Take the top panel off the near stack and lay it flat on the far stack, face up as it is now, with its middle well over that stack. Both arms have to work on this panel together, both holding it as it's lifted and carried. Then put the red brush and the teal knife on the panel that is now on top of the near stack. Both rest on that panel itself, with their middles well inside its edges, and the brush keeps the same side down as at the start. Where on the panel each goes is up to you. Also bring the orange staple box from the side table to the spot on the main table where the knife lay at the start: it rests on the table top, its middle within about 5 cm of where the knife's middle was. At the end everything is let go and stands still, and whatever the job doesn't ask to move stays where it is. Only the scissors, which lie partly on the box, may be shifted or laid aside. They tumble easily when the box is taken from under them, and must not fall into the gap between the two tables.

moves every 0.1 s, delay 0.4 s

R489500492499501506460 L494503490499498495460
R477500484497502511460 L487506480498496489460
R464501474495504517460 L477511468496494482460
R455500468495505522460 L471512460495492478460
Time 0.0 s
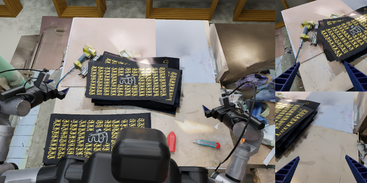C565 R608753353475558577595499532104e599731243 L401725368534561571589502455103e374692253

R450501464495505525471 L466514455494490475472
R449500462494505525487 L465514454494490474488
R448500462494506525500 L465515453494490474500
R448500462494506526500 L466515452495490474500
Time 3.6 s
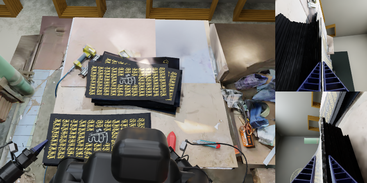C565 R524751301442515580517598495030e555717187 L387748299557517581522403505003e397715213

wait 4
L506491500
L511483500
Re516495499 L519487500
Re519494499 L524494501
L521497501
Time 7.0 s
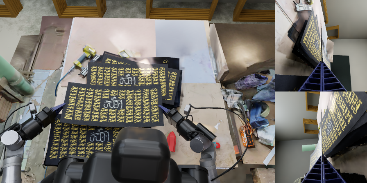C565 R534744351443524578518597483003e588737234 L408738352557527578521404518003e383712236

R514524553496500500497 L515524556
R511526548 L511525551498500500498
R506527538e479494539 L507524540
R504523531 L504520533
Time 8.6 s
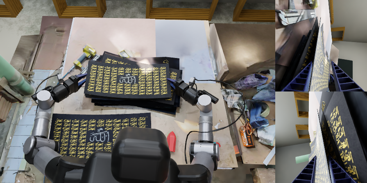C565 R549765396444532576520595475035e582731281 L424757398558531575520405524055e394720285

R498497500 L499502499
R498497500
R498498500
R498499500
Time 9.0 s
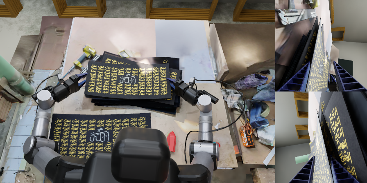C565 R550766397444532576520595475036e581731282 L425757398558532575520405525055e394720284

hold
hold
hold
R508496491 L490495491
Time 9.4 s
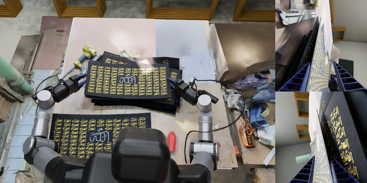C565 R549765397443531576519595475036e582731281 L424757398558532575521405525055e393720284

R518492482 L480491482
R531489469500500497539 L471476479
R535486459499499496539 L471464479
R525490448494493488525 L476462485
R512494441489489481507 L483468488
R502496438489487477500 L488477492
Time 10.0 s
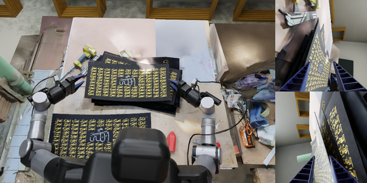C565 R555762389443532576519595475049e587731274 L417753392558533575521406525055e389717280

R500499438488486476500 L491483494
R499498438487486476500 L496492496
R500497440488486476500 L498497499
R501498439488486476500e517472499
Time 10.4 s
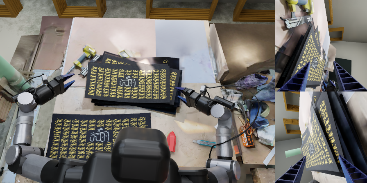C565 R561758366444554563542584466074e601725261 L409740388558532575521405525055e383711274

R502498439488486477500e513474505
R499498442488486478500
R498500444488486477500
R494505452489487479500
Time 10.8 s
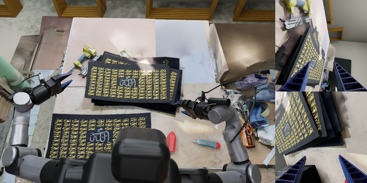C565 R560758340457582538573556462075e612712258 L408738387558533575521405525055e382709273

R491509459490488481500
R489511467492490485500e490488533
R488512475494491488500e489489531
R492510483495494490500
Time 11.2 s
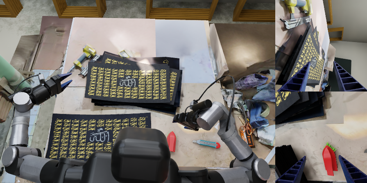C565 R559758316480597514592523469075e614704264 L408738387558533575521405525055e382709273

R493508489496496493500
R497504495498498497500e496495510
Re502491503
R502500502
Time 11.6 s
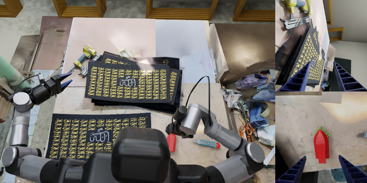C565 R554762305497600502598503479075e611701275 L408738387558532575521405525055e382709273

hold
hold
hold
hold
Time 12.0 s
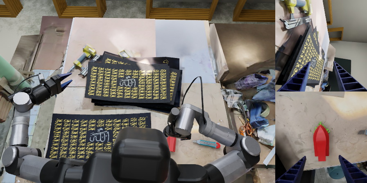C565 R553763304500600500598500481075e609701279 L408738387558532575521405525055e382709273

R500511500
R499521499
R498530497500499500500
R498535498e500503498
R499532496e500500500
R502527498
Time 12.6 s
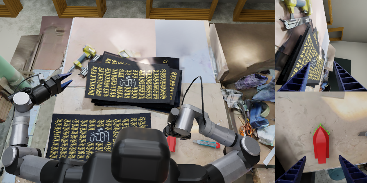C565 R553767304500600501598500480075e609702278 L408738387558532575521405525055e382709273

R501519499
R500514498
R500507499499499500460
R499503499499499500460
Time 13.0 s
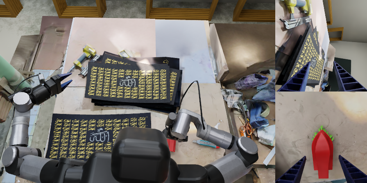C565 R552780304500600501598500481075e608704277 L408738387558532575521405525055e382709273

R499500500500500500460
R500500500500500500460
R500500500500500500460
R500500500500500500460
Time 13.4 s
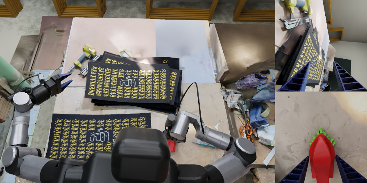C565 R552783303500600500598500482052e608706276 L408738387558532575521405525055e382709273

hold
hold
hold
hold
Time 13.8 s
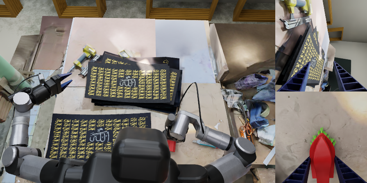C565 R552783303500600500598500482052e608705277 L408738387558532575521405525055e382709273

R498487500
R496475500
R493458503
R491446503
R489439505501498500490e496462523
R488437504e494456524
R477443504
R465449503
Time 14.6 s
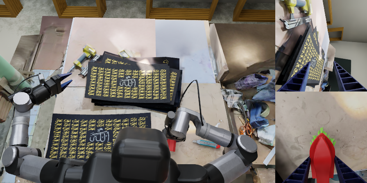C565 R550768303500600499598500481052e607699282 L408738387558532575521405525055e382709273

R450467502500498501490
R442483503e449481538
R439495500e446480533
R439500501
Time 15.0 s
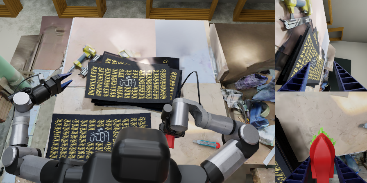C565 R540745303500600498598499482052e599687294 L408738387558532575521405525055e382709273

R437503501
R437503501499499500490
R437502501e441482508
R438502502e442478503
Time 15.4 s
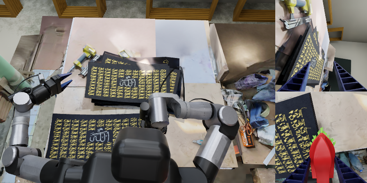C565 R515741304499600498599500484052e578682308 L408738387558532575521405525055e382709273

R439503504
R438504502499500500490
R445509502
R452515503e454492485
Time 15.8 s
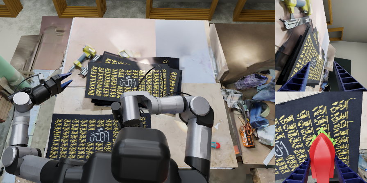C565 R489742305499600497599500485052e553679314 L408738387558532575521405525055e382709273

R466520502e467493487
R477522504
R488519501
R493515500
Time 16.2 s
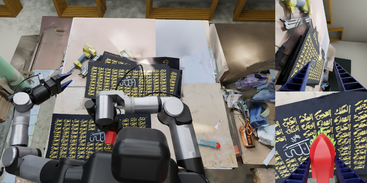C565 R465746306498600495599501486052e532677311 L408738387558532575521405525055e382709273

R497508501500500500519
R499503501500500500519
R500500501500500500515
hold
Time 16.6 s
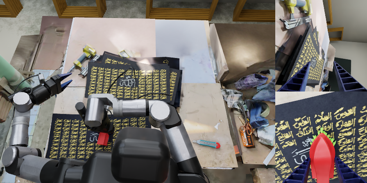C565 R459753307499600496599500485052e523678308 L408738387558532575521405525055e382709273

hold
hold
hold
hold
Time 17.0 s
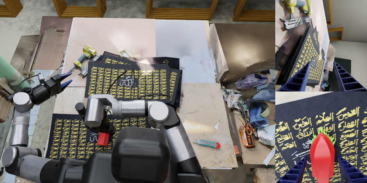C565 R458754307499600496599500485069e523678308 L408738387558532575521405525055e382709273

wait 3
R500487500
R500474501
R516467503500506501500
R534468502501511500500
R552483500501514499500e555481516
R561496496500516500500e566489514
R568503498500518499500
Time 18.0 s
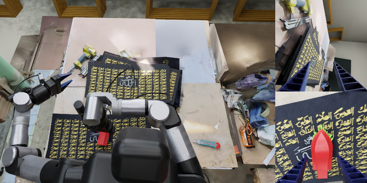C565 R461746307499600496598500481069e528674309 L408738387558532575521405525055e382709273

R566503496500518499500
R565502496500518500500
R566502496500518500500
R565503496500518500500
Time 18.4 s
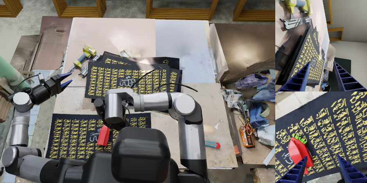C565 R485741307499600497590500457069e551669312 L408738387558532575521405525055e382709273

R564504497500518499500e566507473
R564507497500519499487e563508465
R564510498500519500487
R563513499500519500492
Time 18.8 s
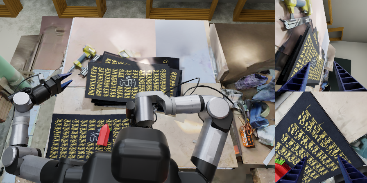C565 R512742306499600498575500433069e580668306 L408738387558532575521405525055e382709273

R562515500501519499500
R563516499501519499500
R563518497500520500500
R563519496499520499500
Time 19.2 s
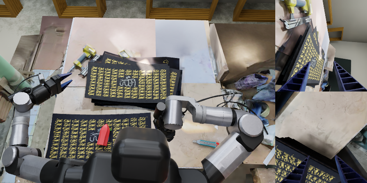C565 R539746305499600498553499415057e603668288 L408738387558532575521405525055e382709273

R564519496499520499500
R564518497500520499500
R564518496500521499500
R558517497500519499500
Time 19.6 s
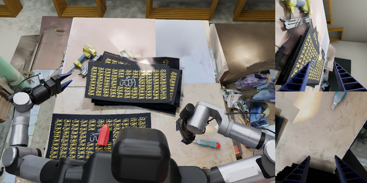C565 R565753304499600500528500404057e616664265 L408738387558532575521405525055e382709273

R554515497499517499500
R544512498500514500500
R537510499500512499500
R526507499500509499500
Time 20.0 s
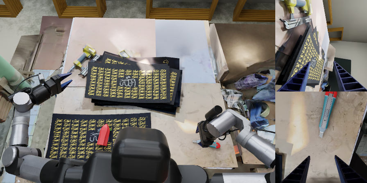C565 R590760302500600500500500400057e618658251 L408738387558532575521405525055e382709273

R518505500500506500500
R509503499
R503501499
hold
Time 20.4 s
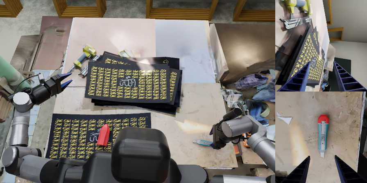C565 R605764301500600500484500401057e617657247 L408738387558532575521405525055e382709273

hold
R500510498
R500520497
R500530495
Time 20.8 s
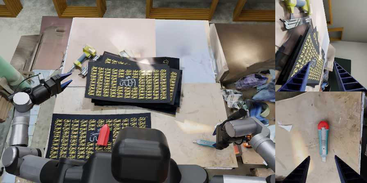C565 R607765301500600500481500402057e618658247 L408738387558532575521405525055e382709273

R500535496
R500532496
R500527498
R501519499
R501513499
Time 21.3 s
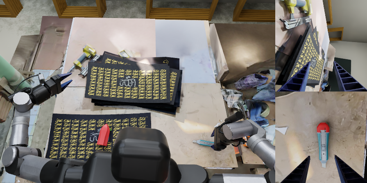C565 R607776300500600501481501402057e618661250 L408738387558532575521405525055e382709273

R501506500500500500460
R500502500500500500460
R501501500500500500460
R500501500500500500469
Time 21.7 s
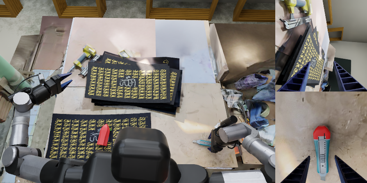C565 R607784300500600500481500402057e619665254 L408738387558532575521405525055e382709273

R500501500500500500469
R500501500500500500469
hold
hold
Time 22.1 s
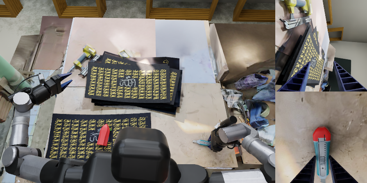C565 R607785300500600500481500402032e619666254 L408738387558532575521405525055e382709273

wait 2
R493490499
R485479499500501499490
R474462501500502499490
R466452501500502499490
R462448501501502499490
R460447501501502499490
R456450503501501498490
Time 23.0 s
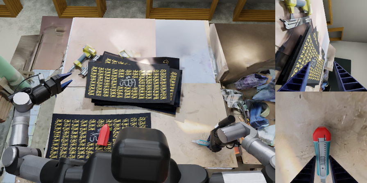C565 R601777299501600499478499402032e619662251 L408738387558532575521405525055e382709273

R452454505501501498490
R445463506501501499490
R442470509501502498490
R438480507501501498490
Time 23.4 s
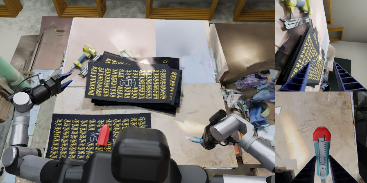C565 R586756299504600498473499404032e617658251 L408738387558532575521405525055e382709273

R436488506501501499490
R435495503500501499490e466530572
R434499501500501499490e454529570
R434502501501502499490
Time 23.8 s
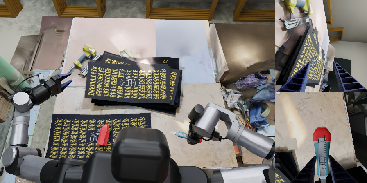C565 R562744302506600497467499405032e613663268 L408738387558532575521405525055e382709273

R436502501501502498490
R436502502500502498490
R437502504500502499490
R443506505500503499490
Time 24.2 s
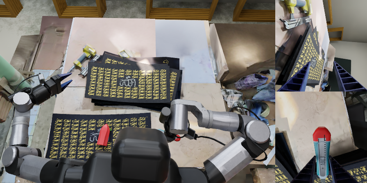C565 R534743304507600497464500407032e597671295 L408738387558532575521405525055e382709273

R449510505500503498490e445495513
R461515503e458496507
R472518503
R484517502
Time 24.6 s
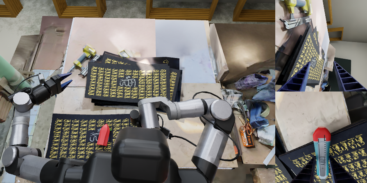C565 R508745305509600496461500408032e573674310 L408738387558532575521405525055e382709273

R490514500
R496508500500501500517
R499503500500501500517
R500500501500501500515
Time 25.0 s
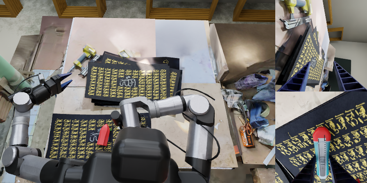C565 R496752307510599496460500408032e558675314 L408738387558532575521405525055e382709273

hold
hold
hold
hold
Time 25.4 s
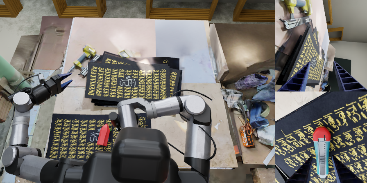C565 R495754307510599496459500409047e556676314 L408738387558532575521405525055e382709273

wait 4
R499486500
R497472501
R516468506502503501500
R537473508503507501500
R555487507504510501500
R563499506504511501500e567490480
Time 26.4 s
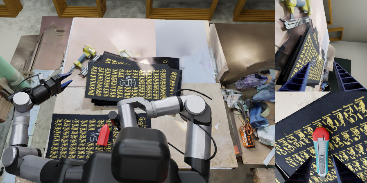C565 R494748307511599495458500409048e560674313 L408738387558532575521405525055e382709273

R566505506503511501536e569493472
R566507507503511501536
R566510508503511501523
R565511508503512501505
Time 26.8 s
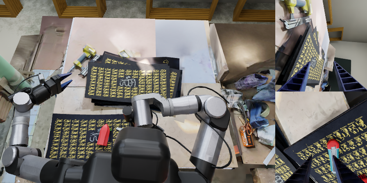C565 R515742310508600499446504416048e578669307 L408738387558532575521405525055e382709273

R565512508503512501500
R565513508503512501500
R566513506503513500500
R566513505503513500500
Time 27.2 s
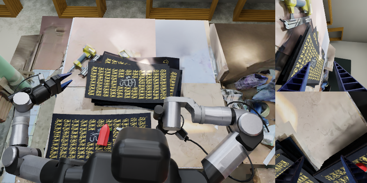C565 R543745313507600502432506427083e602666289 L408738387558532575521405525055e382709273

R566513505503513501500
R567514506502513501500
R568514507502513500500
R567513507503514501500
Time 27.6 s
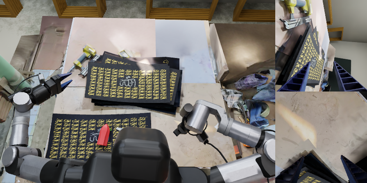C565 R570750315507600506420509441083e615663267 L408738387558532575521405525055e382709273

R567513506503514501500
R568513507503514500500
R568513508503513500500
R568513508503513501500
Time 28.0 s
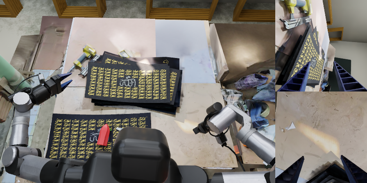C565 R597756318506599509411510456083e618659252 L408738387558532575521405525055e382709273

R568513508503514501500
R569513508503514500500
R564512507503512500500
R559511506502511500500
